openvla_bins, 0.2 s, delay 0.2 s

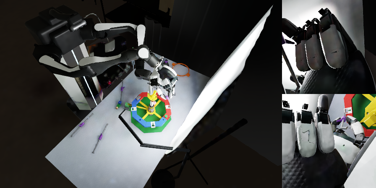R 108 0 802, -28 87 40, -93 -15 -32, 91, tips 35 126 70, 36 8 77, 23 74 8, 39 72 -5, 53 72 -17. L 172 24 967, 19 98 -5, 94 -20 -28, 13, tips 31 -92 69, 31 -52 72, 20 -74 9, 32 -73 -5, 47 -73 -20. Camera 1024, 0 -54 -84

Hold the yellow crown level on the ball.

119 127 131 109 132 131 255 128 128 128 128 128 128 128 128 128 128 128 128 128 128 128 133 110 137 130 120 143 0 128 128 128 128 128 128 128 128 128 128 128 128 128 128 128
